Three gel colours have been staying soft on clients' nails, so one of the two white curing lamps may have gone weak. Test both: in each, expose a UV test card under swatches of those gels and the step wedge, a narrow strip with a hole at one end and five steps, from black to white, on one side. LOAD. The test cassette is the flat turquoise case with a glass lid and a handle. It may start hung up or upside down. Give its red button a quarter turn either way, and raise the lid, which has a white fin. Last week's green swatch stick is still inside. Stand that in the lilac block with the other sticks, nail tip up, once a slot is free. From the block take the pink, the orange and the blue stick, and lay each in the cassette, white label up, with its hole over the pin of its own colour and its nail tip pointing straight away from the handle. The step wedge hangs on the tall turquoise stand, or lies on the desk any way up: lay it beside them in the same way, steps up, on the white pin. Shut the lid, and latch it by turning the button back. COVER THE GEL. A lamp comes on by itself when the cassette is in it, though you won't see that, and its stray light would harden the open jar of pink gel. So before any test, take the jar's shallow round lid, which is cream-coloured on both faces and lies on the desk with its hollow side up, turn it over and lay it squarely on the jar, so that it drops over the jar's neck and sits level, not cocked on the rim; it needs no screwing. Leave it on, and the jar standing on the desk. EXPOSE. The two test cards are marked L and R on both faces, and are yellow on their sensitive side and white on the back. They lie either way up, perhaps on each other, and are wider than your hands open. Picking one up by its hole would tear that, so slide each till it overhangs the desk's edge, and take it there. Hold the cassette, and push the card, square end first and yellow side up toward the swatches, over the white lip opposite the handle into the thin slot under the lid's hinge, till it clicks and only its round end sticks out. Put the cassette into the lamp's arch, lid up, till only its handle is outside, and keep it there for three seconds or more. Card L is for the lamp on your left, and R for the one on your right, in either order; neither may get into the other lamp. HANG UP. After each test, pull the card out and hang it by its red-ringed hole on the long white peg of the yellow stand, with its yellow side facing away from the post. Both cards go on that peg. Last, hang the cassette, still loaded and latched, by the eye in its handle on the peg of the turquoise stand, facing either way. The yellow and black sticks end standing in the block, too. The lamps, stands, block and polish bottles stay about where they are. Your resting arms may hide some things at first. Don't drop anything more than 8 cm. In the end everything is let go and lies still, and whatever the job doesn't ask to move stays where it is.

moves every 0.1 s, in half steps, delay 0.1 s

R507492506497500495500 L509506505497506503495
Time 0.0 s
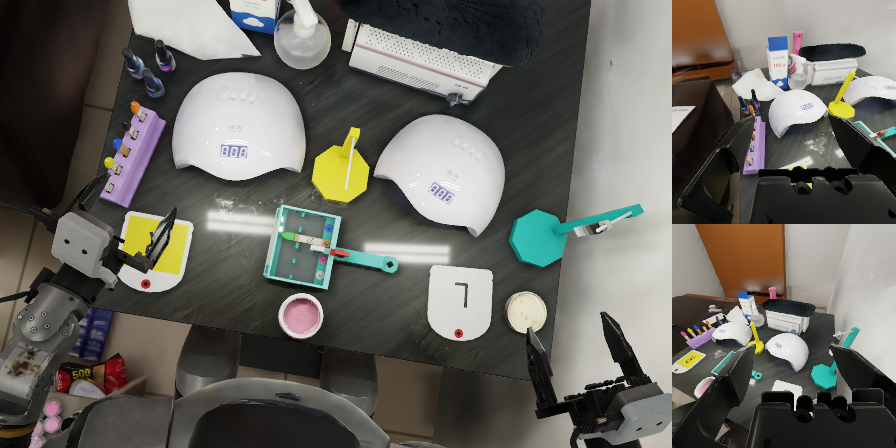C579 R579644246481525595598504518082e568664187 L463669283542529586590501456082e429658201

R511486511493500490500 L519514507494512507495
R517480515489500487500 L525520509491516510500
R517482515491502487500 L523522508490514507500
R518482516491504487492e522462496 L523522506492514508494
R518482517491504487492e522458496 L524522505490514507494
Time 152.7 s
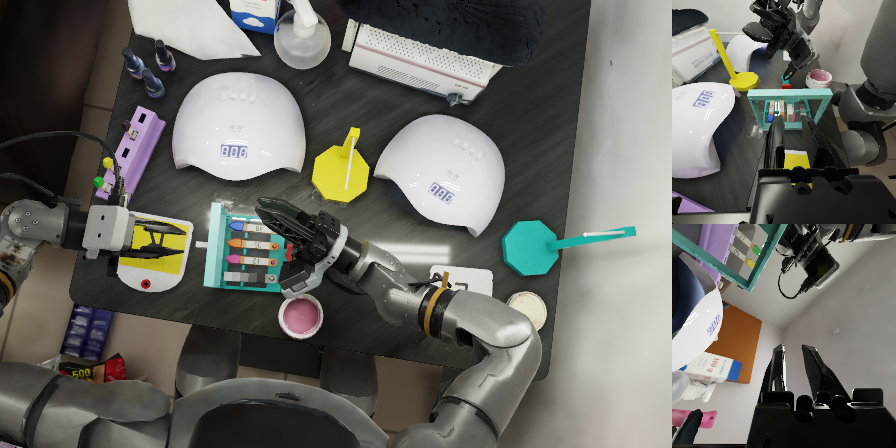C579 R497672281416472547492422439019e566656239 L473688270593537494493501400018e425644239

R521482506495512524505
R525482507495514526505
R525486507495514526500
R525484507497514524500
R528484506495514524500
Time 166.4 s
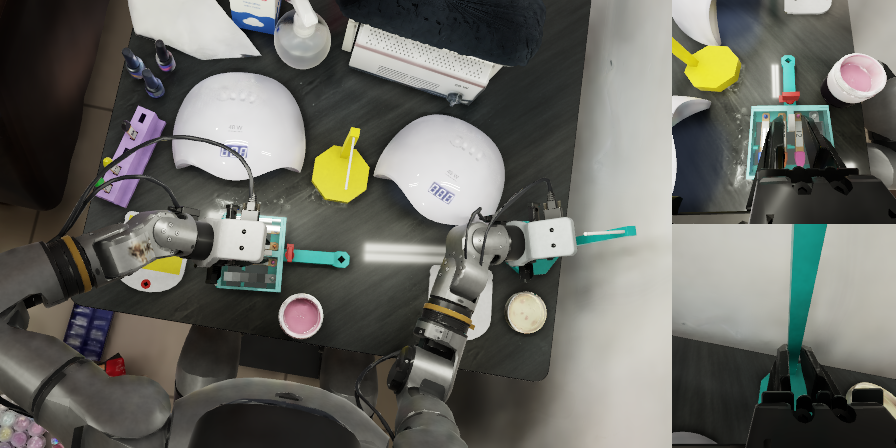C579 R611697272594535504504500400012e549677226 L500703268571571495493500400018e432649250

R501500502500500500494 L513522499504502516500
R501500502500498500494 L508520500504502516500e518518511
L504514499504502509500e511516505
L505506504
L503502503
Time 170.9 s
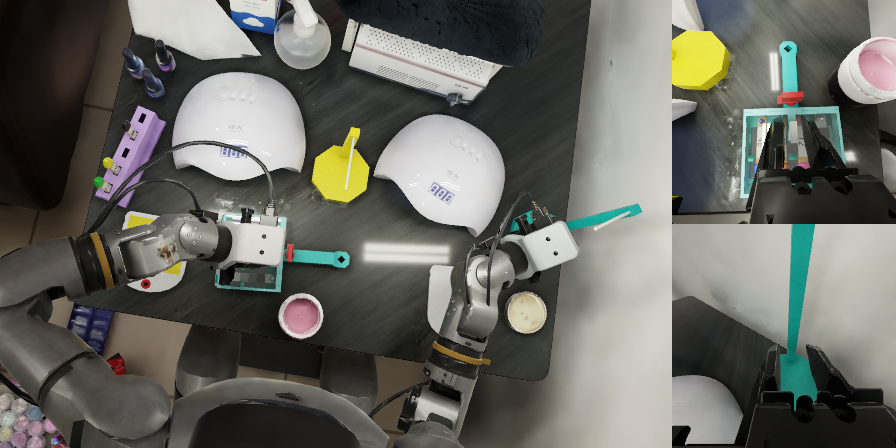C579 R607694277585534540543500409029e552679214 L502708268564577496492501400019e436653253

R496504499
hold
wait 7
R500506492496488501505 L498492499
R498510485492478500505 L498480499
R497510487493476502500 L498476499
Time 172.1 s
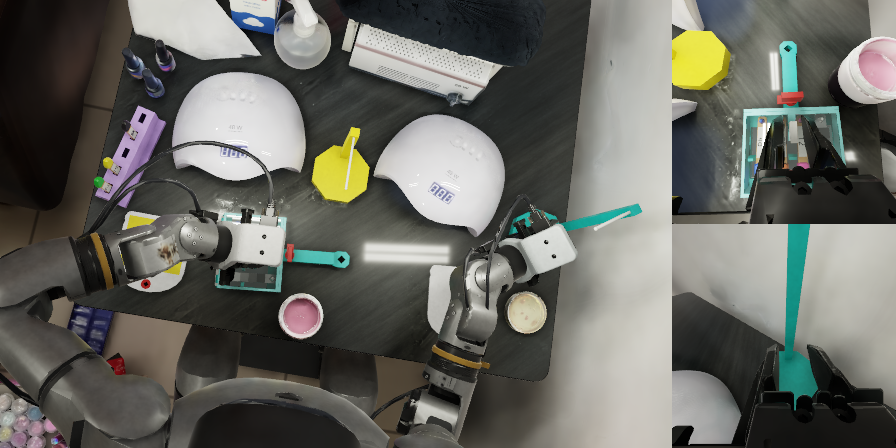C579 R606696275584536541545498411032e553679212 L502708268563577496492502400019e436652253

R494506492493474502506 L504466499
R494508490491472504505 L511458499
R495508488491476504500 L509462498
R494506490493478504506 L519470497502506499500
R497506489495480505506 L530474498508510500500
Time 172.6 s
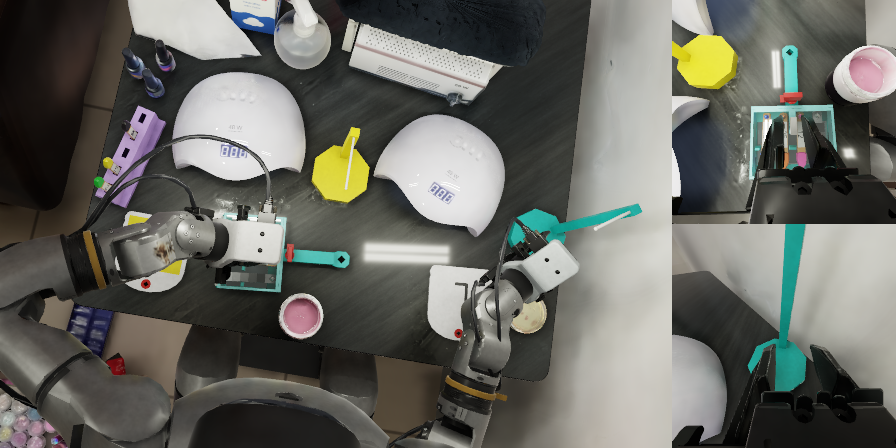C579 R605698272574540554561492421039e556677203 L501703268562579497492502400019e435650253

R499506487493480502500 L536476498510512501500
R501504490495484503500 L530480498508512500500
R501502488493484502505 L530482498510512501500
R502502486493484504505 L532482497513514504500
R502502484493482504500 L535484495515516504500
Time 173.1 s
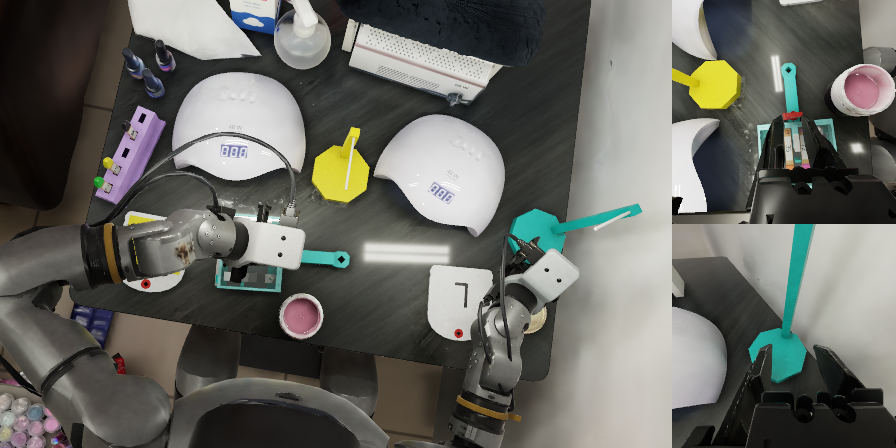C579 R604700269564545562573490432047e559675197 L507699268560580497485508402019e439650257

R502502486493482504500 L532484497515516504500
R505500491495490503500 L521490500512510503500
R505500489495490503506 L521490500513512504500
R504500485493486502506 L527488499517514505500
R503500480491482504500 L536486498521518506500
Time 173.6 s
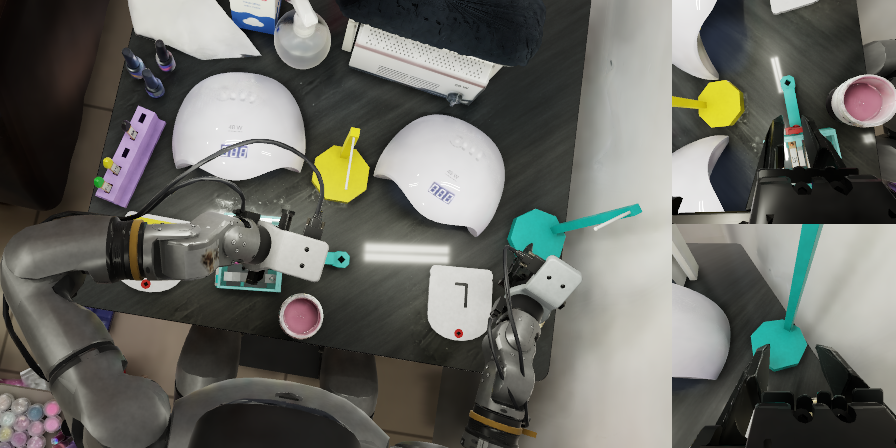C579 R603701267554551567581488443052e562672193 L513698268557582499475516404019e445650262

R504498487493486502500 L525490499517514505500
R502500484491484504505 L523492498519514507500
R503500480488480505505 L528492497521518508500
R504498478488480505500 L532492497521520508500
R502498478488478505506 L529496500525520509500
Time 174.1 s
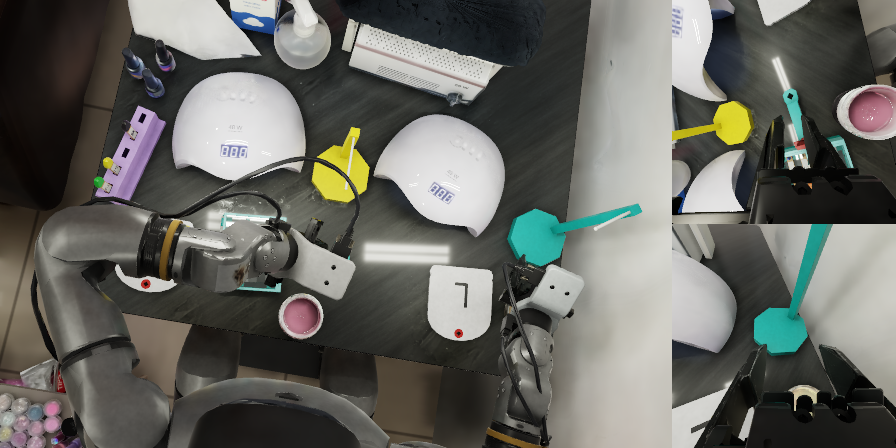C579 R601702264542558570590486458058e566667189 L519696266552585503462526411019e454649266

R503500474486474506505 L531496502528522510500
R506498479488482505500 L522496502523518506500
R506494479488482505506 L520498503523518508500
R503494474486476506506 L524500503526524509500
R507494467481472507508 L531500500530530511500
